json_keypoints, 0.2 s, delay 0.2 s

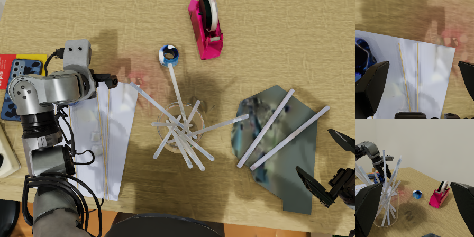R 212 -226 270, 57 81 10, 81 -58 8, 78. L 341 209 91, 41 -9 -91, 12 -98 15, 80. Camera 149 19 701, 20 -1 -98, 12 -99 4
{"right": {"points": [143.0, -323.1, 257.5, 172.3, -197.1, 266.0, 251.5, -254.1, 273.6]}, "left": {"points": [291.8, 219.8, 200.0, 347.7, 160.2, 98.8, 335.3, 258.6, 83.8]}}

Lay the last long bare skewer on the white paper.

{"right": {"points": [142.9, -323.0, 257.4, 172.1, -196.9, 266.1, 251.8, -254.4, 273.6]}, "left": {"points": [293.1, 219.0, 204.8, 350.2, 158.0, 104.8, 338.3, 257.8, 88.9]}}
